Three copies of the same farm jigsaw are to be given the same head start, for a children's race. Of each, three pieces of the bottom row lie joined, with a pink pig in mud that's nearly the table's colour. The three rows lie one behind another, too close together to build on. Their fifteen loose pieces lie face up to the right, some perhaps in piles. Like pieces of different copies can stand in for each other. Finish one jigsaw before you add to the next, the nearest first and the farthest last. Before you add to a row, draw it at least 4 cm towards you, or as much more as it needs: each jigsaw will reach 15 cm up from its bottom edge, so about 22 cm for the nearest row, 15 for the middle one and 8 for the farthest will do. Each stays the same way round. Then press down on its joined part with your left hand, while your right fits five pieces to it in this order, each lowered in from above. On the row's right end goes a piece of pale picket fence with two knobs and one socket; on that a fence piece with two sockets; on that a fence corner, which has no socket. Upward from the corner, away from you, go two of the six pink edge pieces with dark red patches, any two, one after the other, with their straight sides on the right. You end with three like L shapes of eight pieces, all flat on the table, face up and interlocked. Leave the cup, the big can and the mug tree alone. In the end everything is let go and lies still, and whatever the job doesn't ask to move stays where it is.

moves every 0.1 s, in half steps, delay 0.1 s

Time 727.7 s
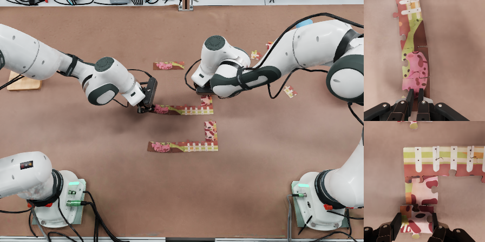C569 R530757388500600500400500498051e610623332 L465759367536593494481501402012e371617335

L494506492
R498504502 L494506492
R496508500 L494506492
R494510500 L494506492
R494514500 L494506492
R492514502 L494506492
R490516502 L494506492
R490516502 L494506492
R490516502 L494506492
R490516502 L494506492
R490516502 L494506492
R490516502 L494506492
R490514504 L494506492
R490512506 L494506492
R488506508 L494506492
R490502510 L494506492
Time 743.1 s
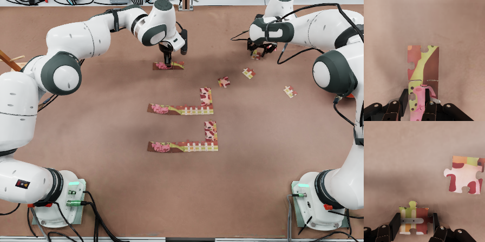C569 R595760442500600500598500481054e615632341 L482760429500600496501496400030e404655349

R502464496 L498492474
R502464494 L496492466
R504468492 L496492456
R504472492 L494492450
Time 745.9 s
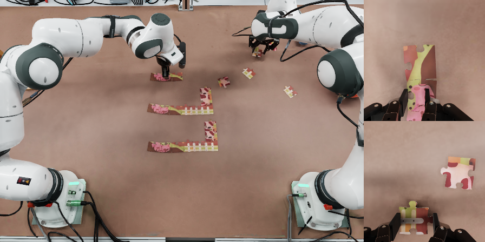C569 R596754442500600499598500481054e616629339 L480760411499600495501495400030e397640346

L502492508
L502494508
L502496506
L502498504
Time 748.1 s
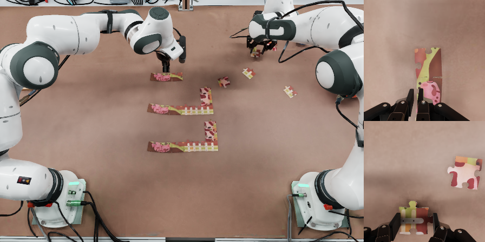C569 R592754441501600500599499488054e614629339 L481753415502600499501499400012e395637345

R348500444498410502490 L468498472496502482500
R334498439498400502490 L464498470498504480500
R330496437498396502490 L462494468498504478500
R334496439498394502490 L464492466498504478500
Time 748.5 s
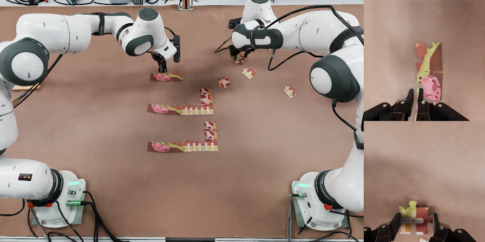C569 R568754433501600501595499530054e609629337 L478754415510599500502499400012e389635346

R336498443496394502490 L464490464498504478500
R338502445496394502490 L466490464498504478500
R336504447496394502490 L466490464498506478500
R334506447496396502490 L466490466498504478500
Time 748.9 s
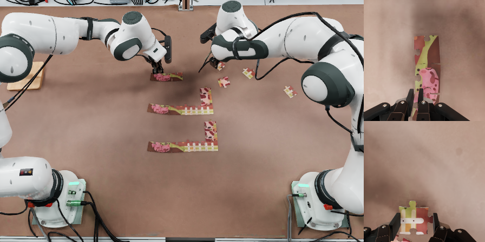C569 R542753423501600501566498575054e602631335 L473754413521598501502501400012e380632346

R332506447496396500490 L466490468498504478500
R346506454496404500490 L470492470498504480500
R360504460496412500490 L474496472498504482500
R394506474494432502490 L482502474498504486500
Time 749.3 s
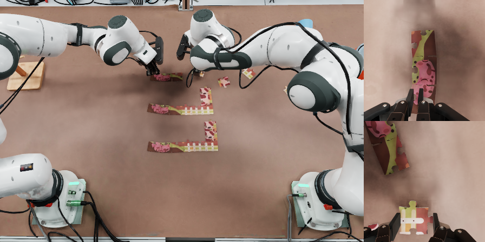C569 R518753414501600502522498598054e594638334 L469754412531595501501501400012e372631345

R424508486494450502490 L490510476498504490500
R458512498494468502490 L498516480496502494500
R480514504496480502490 L504520482496502494500
R492516504496488502490 L504520488496502496500
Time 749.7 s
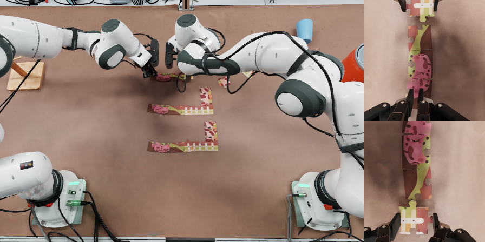C569 R506755411501600502499498600054e589646334 L466755410534594501500501400012e368631345

R496514500496492502490 L504520492
R496510498494492502490 L506516492
R494506498496492504490 L506510494
R494502498496492504490 L508508496
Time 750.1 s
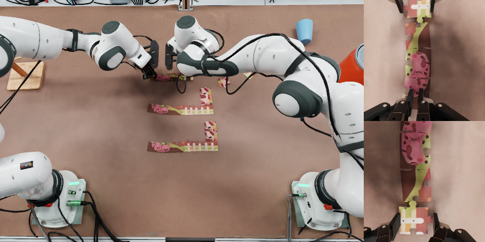C569 R506757411502600501498499600054e588648334 L466757409534594501501500400012e368632345

R494500498496492504490 L508506496
R494498498496492504490 L508506496
R494498498496492504490 L506506496
R494498498496494504490 L506506496
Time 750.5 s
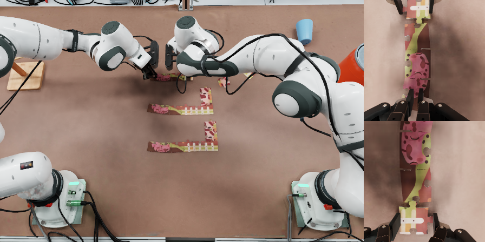C569 R506758411502600501497499600054e588648335 L466757409535594500500500400012e368632346

R494498498496496504490 L504504498
hold
hold
hold
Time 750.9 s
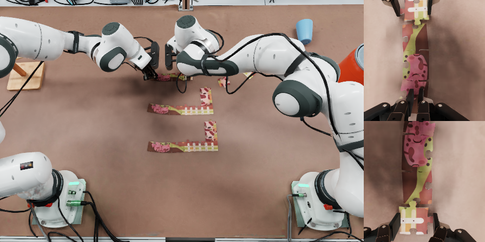C569 R505757411500600501495499600054e588649335 L467758408536593499500500400012e369632346

hold
hold
hold
hold
hold
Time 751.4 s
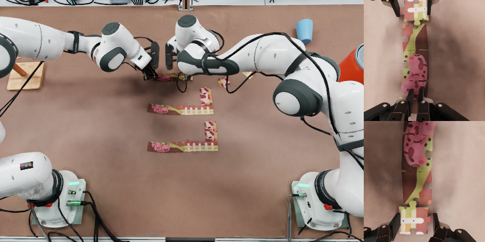C569 R505757411500600500495500600054e589649335 L467758408536593499500499400012e369632346

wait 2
L498500504502506500500
L496502506502512500500
L496506506500516500500
L496510504498514500500
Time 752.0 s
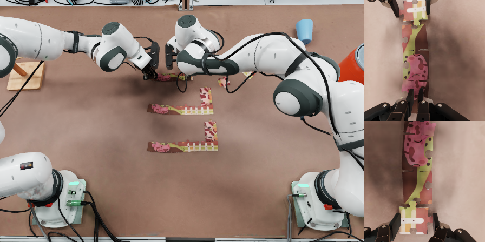C569 R505757411500600500495500600054e589649335 L467758409536593500496501400012e369633346

L496512502498510500500
L500510500496506498500
L500510498
L498508498
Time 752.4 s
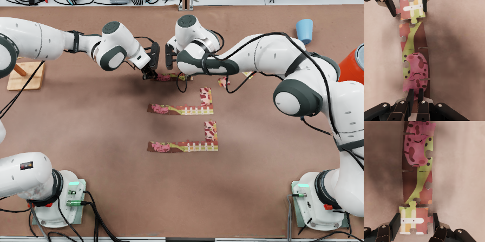C569 R505757411500600500495500600054e589649335 L467759409536593498491502400012e368634347

L498508498
L498510498
L498510498
L498510498
L498510498
L498510498
L498508498
L498508498
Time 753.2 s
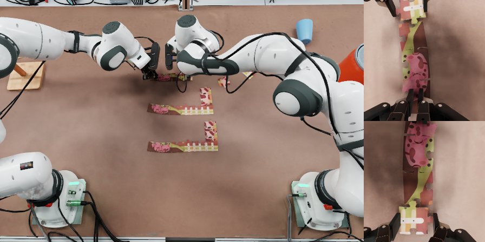C569 R505757411500600499495501600054e589649335 L467759409536593498491501400012e368634347

L498508498
L498508498
L498508498
L498508498
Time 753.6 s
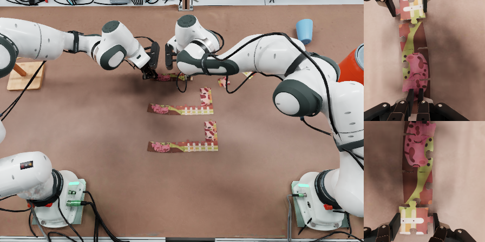C569 R505757411500600500495500600054e589649335 L467759409536593497491500400012e367635347

L498508498
L498508498
L498508498
R500502502 L498508498
R500506502 L498508498
R498508502 L498508498
R498512504 L498508498
R496514504 L498508498
R496514504 L498508498
R494514504 L498508498
R494512504 L498508498
R494510504 L498508498
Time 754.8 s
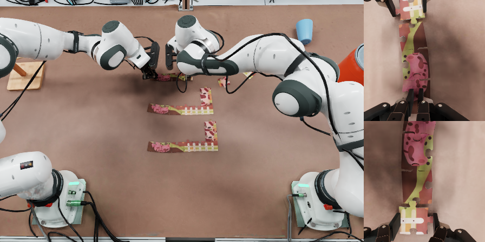C569 R506758411500600500495500600054e588649335 L467759409536593497491500400012e367635347

R496510504 L498508498
R496510504 L498508498
R496510502 L498508498
R496508502 L498508498
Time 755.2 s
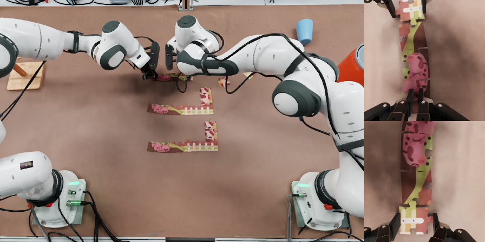C569 R505759411500600500495500600054e588650335 L467759409536593497491500400012e367635347

R496504502 L498508498
L498508498
L498508498
L498508498
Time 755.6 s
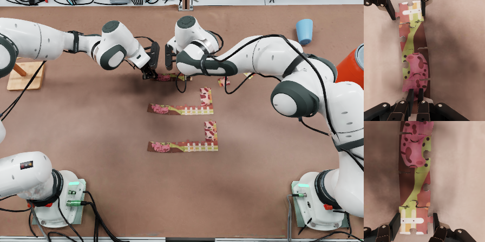C569 R505759412500600500495500600054e588651336 L467759409536593497491500400012e367635347

L498508498
L498508498
R502502498500500500514 L498508498
R502506498 L498508498
R502506498 L498508498
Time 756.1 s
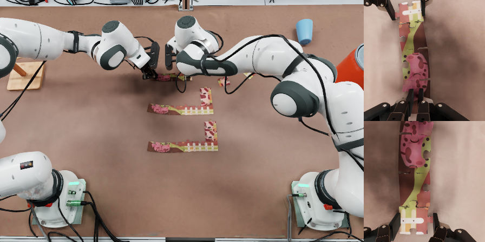C569 R505759412500600500495500600059e588651336 L467759409536593497491500400012e367635347

R500504498500500500495 L498508498
R500502502500500500490 L498508498
R500498504500500500491 L498508498
R500500504 L498508498
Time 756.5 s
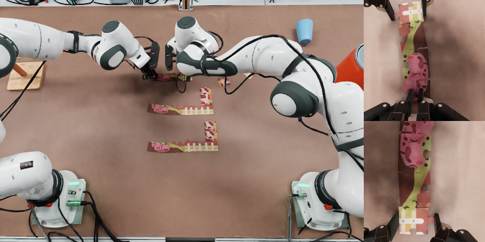C569 R505760412500600500495500600058e588652336 L467759409536593497491500400012e367635347

L498508498
R500500506 L498508498
R500500506 L498508498
R500500506 L498508498
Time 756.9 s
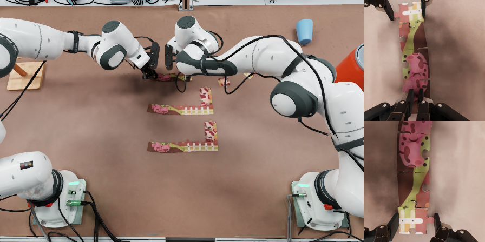C569 R505760412500600499495501600058e588652336 L467759409536593497491500400012e367635347

R498500506 L498508498
R500500504 L498508498
L498508498
L498508498
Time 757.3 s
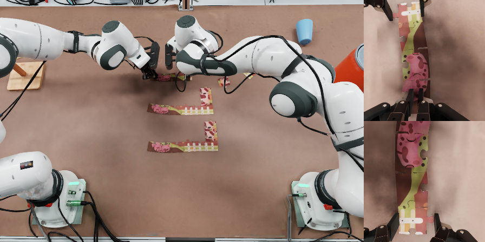C569 R505760413500600499496501600058e588653336 L467759409536593497491500400012e367635347

L498508498
L498508498
L498508498
L498508498
L498508498
L498508498
L498508498
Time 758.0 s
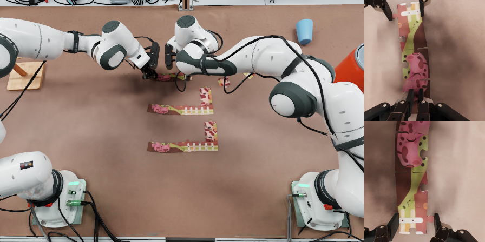C569 R505760413500600499495501600058e588653336 L467759409536593497491500400012e367635347

L498508498
L498508498
L498508498
R500492500500500500507 L498508498
R500482500500500500507 L498508498
R510468498500502500506 L498508498
R522456496500506500500 L498508498
R558452486500514500491 L498508498
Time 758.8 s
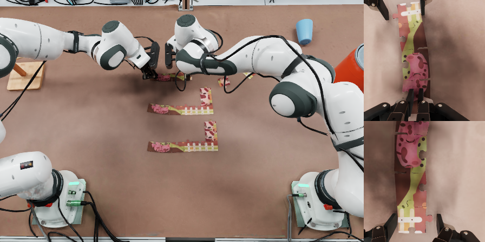C569 R505759413500600500495500600065e588652336 L467759410536593497491500400012e367635347

R594450476498522500491 L498508498
R640460464498532498492 L498508498
R674470453500540498500 L498508498
R696478441500546498500 L498508498
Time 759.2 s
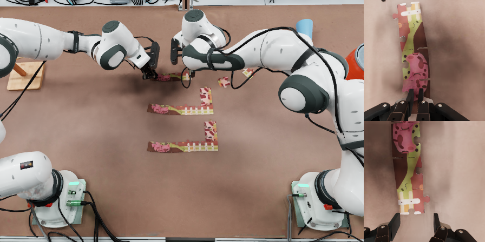C569 R514754414499600500503500600056e593643336 L467759410537593497491500400012e367635347

R704482431500548498500 L498508498
R706484425500550498500 L498508498
R704482423500550498500 L498508498
R700482423502550498500 L498508498
